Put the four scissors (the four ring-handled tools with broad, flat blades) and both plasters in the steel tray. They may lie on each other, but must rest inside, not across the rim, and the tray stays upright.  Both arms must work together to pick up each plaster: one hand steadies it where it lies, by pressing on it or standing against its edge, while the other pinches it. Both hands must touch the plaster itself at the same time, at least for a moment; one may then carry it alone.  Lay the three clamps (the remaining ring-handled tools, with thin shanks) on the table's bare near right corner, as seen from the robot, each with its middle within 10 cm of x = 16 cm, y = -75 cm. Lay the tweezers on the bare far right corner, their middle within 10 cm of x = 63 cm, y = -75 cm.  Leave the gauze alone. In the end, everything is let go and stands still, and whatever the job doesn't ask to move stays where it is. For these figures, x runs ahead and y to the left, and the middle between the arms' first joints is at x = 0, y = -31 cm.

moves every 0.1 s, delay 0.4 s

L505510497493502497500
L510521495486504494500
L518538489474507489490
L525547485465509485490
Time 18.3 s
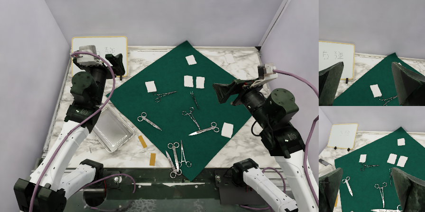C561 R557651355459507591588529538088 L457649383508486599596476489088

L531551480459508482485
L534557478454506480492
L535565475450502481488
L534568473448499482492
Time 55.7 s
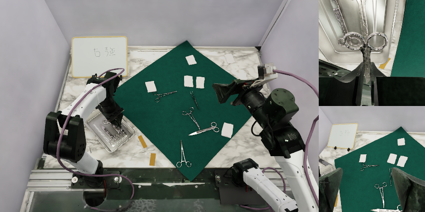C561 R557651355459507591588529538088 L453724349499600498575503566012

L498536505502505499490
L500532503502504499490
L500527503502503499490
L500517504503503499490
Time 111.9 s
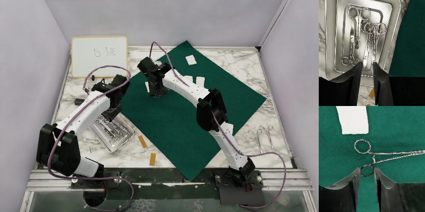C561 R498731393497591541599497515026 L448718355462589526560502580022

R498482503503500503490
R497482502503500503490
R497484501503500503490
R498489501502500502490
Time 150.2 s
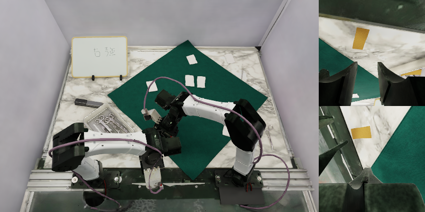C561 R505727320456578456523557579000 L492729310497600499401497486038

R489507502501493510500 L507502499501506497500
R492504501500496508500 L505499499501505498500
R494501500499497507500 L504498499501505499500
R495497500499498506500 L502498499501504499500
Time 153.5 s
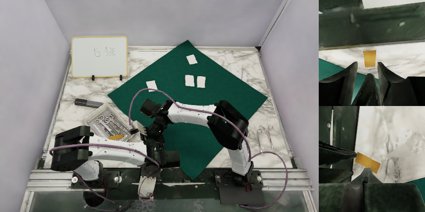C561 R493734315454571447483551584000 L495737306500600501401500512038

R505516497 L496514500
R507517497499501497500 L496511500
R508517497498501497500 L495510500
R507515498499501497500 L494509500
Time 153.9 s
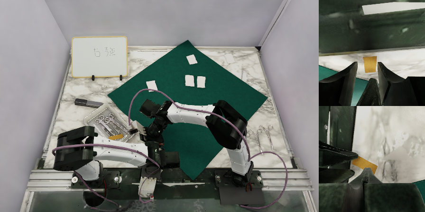C561 R492735316453571448482550585000 L495740306500600501401500512038

R507515499 L497505500
R508515499 L497504500
R508515499 L496504500
R508513499 L496504500
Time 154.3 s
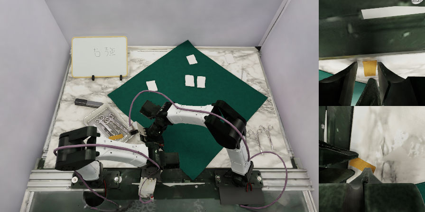C561 R492737316453571448482550584000 L495742306500600501401500511038

R507512498 L496504500
R507510498 L496504500500500501495
R507510498 L496504500500500501495
R507510498 L495504500500500501494
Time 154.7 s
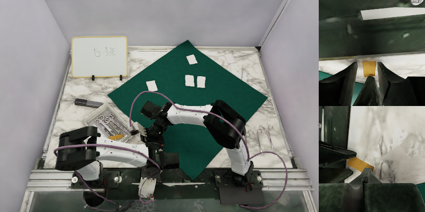C561 R493739316453571448483551584000 L495742306500600501401500511038

R506509498 L495504500499500502494
R506509498499500497500 L495504500499500502495
R506509498500500496500 L495504499499500502494
R507509499501500496500 L495504498499501502494
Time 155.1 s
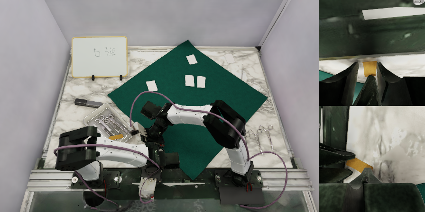C561 R493739316453571448483551584000 L495742306500600501401500511034

R506509499501500496500 L496504498499501502495
R506509500501500496500 L496504499499501502494
R506508500501500496500 L496504498499501501494
R506508500501500496500 L496504498499501501494
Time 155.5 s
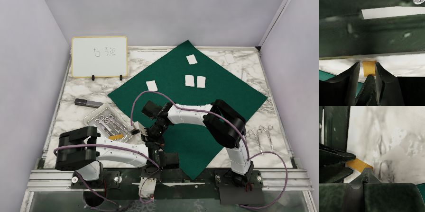C561 R493739316452570447482552584000 L495742306500600502401500511028

R506508500502500496500 L496504498499501502494
R506509500502500496500 L496504498498500502495
R506509500502500496500 L496504499498500502495
R506508500502500496500 L496504498498501501507
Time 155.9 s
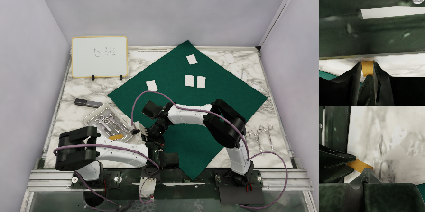C561 R493739316452569446482553583000 L495742306500600502401500510022

R506508500502500496500 L497504498
R506508500502500496500 L497504497
R506508500502500496500 L496504497
R506508500502500496500 L496504497
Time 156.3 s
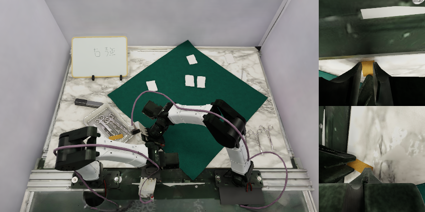C561 R493739316451569446482553583000 L494742306500600502401500510022

R506508500502500496500 L496504497
R506508500502500496500 L496504497
R506508500502500496500 L496504497
R506508500502500496500 L496504497
R506508500502500496500 L496504497
R506508500502500496500 L496504497
R506508500502500496500 L496504497
R506508500502500496500 L496504497
R504503500502500496500 L496504497
R503497501502500496500 L496504497
R504488503502500495500 L496504497
R505478506502500496500 L496504497
R510468511502500496500 L496504497
R511458515 L496504497
R514450520 L499498498
R518445523502499504500 L501492499
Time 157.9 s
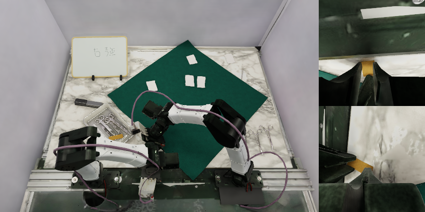C561 R493739316451569446482553583000 L494742306500600502401500510022

R527443521503499505500 L501479499
R533443518503498505500 L502466499
R541449513503497506500 L502452498
R545456509503497505500 L503441498
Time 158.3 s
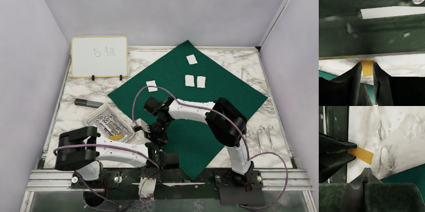C561 R498735319457572446487555583000 L494742306500600502401500510022

R549464506502497505500 L502451498
R553470501501497504500 L498466498
R554474499501497503500 L496481498
R553475499501496503500 L498486498
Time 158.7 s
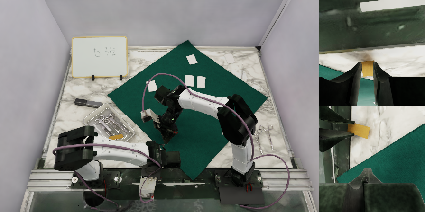C561 R509726326456572447488554583000 L494737306498600502401498510022

R545475499502496504500 L502486498
R538476498502496504500 L504486498
R524479495502496503500 L505487499499501497500
R513480493502497503500 L505489500
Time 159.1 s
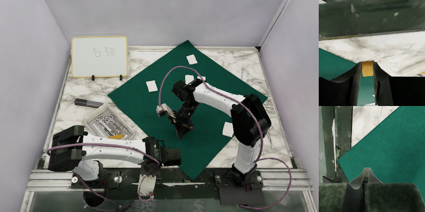C561 R524722329455572447488554583000 L494730306498600501401498510022

R505482493502497503500 L503494500
R502482494501498503500
R501482495
R501482495
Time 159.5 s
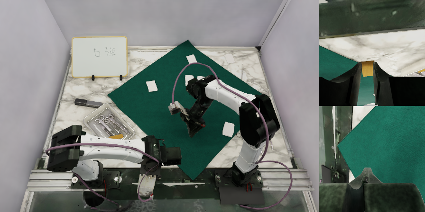C561 R535720330454572447486553584000 L494727306499600500401499511022

R500483497
R499487499
R497492501
R496497502
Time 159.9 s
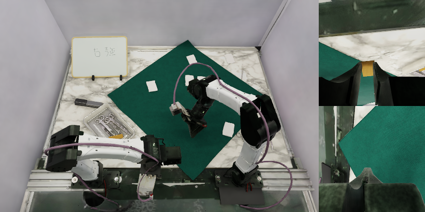C561 R536720329455571446484553583000 L494726306499600500401499512022

R496499502
R497500502
R497500502
R497500501
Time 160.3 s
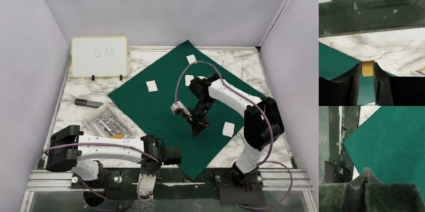C561 R537716328455571447483552584000 L494726306499600500401499512022

R498501500
R498501500
hold
hold
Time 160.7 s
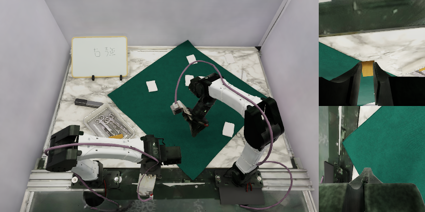C561 R537716329454572447483551584000 L494726306499600500401499512022

R500502500
R500502500
R500502501
R500502500
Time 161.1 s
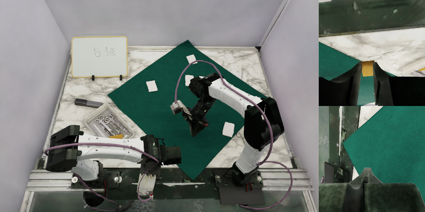C561 R536715329454571447483551584000 L494726306499600500401499512022

R500502500
R500502500
R500502500 L496498510501496500500
L492496520500492500500
L483494538500484501500
L477492549500479500500
L467491554500474501500
L459492553500470501500
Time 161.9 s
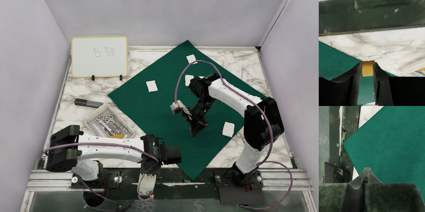C561 R536715329453571447483552584000 L495726306500600500401500511022

L448492544500466501500
L441493536500462501500
L437496523500463501500
L434502512499466502500
